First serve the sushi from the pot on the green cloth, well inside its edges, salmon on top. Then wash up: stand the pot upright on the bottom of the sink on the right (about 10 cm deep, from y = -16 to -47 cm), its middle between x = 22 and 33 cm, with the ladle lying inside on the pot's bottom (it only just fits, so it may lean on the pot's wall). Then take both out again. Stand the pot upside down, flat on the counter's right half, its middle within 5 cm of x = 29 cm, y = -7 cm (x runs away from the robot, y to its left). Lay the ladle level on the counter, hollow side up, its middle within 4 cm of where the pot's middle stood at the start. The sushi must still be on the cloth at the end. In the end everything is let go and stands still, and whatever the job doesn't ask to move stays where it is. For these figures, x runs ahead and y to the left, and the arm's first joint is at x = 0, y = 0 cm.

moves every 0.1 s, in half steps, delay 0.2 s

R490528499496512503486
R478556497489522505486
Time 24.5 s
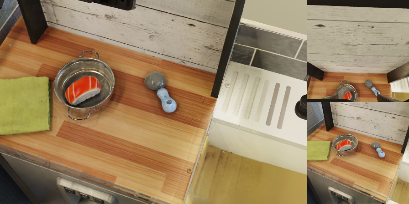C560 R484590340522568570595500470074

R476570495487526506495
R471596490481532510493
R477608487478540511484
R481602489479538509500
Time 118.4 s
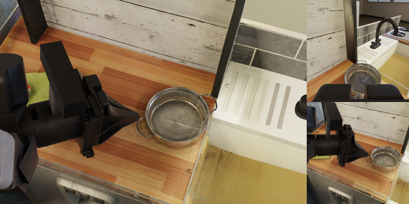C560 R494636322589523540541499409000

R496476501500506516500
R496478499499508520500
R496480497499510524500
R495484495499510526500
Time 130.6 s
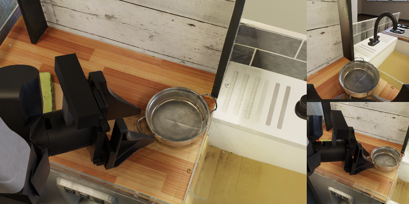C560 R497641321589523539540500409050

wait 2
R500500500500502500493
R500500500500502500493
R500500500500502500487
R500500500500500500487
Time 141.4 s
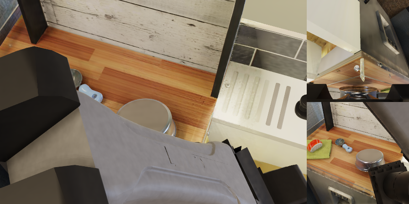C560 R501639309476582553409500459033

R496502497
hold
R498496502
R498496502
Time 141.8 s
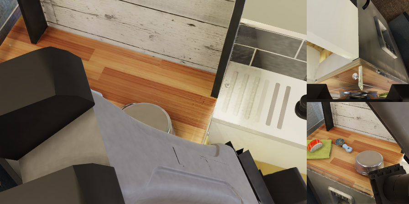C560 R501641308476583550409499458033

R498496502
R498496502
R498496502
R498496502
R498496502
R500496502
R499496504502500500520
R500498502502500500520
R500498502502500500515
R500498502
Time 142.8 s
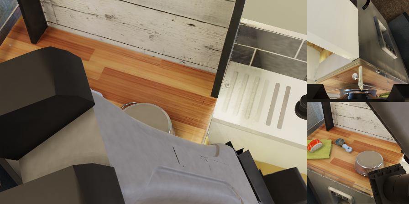C560 R501641308476583550409499458046

R500498502
R500498502
hold
R502474502506500489500
R502452502509500477500
R504432503513500465500
R502420502515500460500
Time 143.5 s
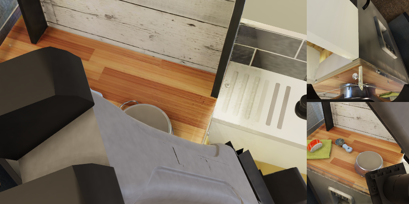C560 R501640308478584550409502458052

R500432502498498471500
R496448501478496483500
R498458500461494491500
R504454501453494490500
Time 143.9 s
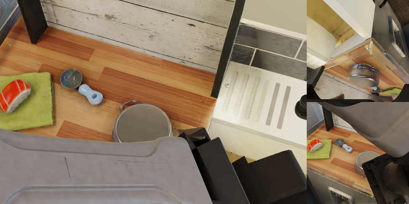C560 R502629308492584554412519457052

R509452495449498487500
R506456487447502489500
R502460482444502493500
R501464480442502493500
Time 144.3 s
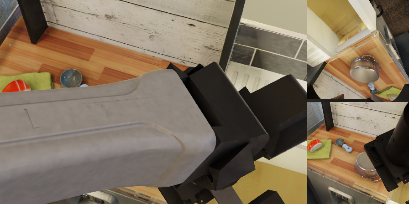C560 R503622311495593537416516448052

R501468480442502494500
R499470478440502494500
R499482476454506496500
R499492474468506498500
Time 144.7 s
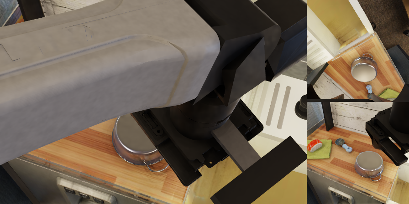C560 R504614312499599515419508442052

R498500471480508499500
R499500480486506500500
R503498490492506497500
R507498495494506497500
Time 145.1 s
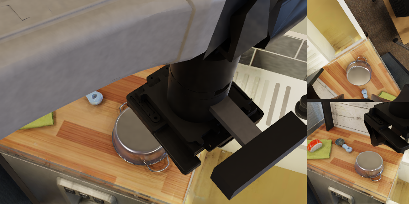C560 R503613310499600501419500441052

R506498499
R504498501
hold
hold
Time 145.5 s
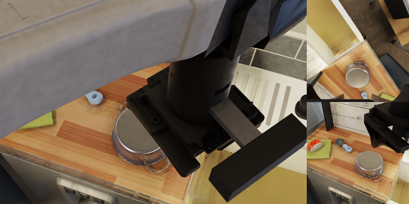C560 R504613309500600499418499443052

hold
hold
hold
hold
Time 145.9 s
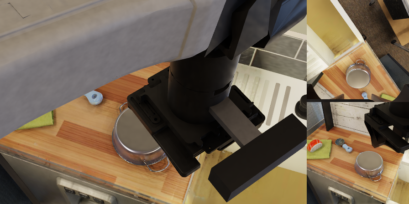C560 R504613309500600498418499443052

hold
hold
hold
hold
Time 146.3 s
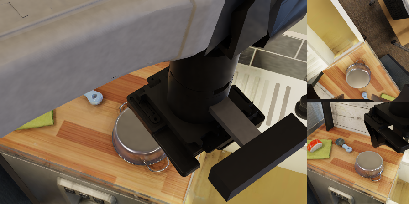C560 R504613309500600498418499443052

hold
hold
hold
hold
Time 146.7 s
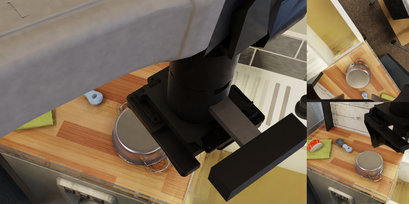C560 R504613309500600498418499443052

hold
hold
hold
hold
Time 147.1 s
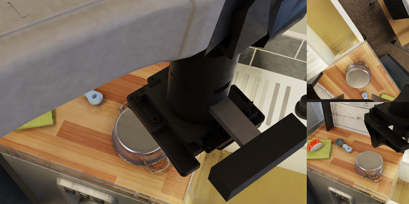C560 R504613309500600498418499443052

done
